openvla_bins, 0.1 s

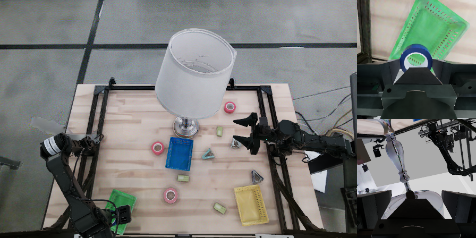R 241 43 916, -98 -18 7, -18 74 -65, 79. L -271 395 867, 1 41 91, 98 -18 7, 58. Camera 1052, -1 -42 -91

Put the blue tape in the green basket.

128 128 128 128 128 128 255 128 130 133 128 128 128 58
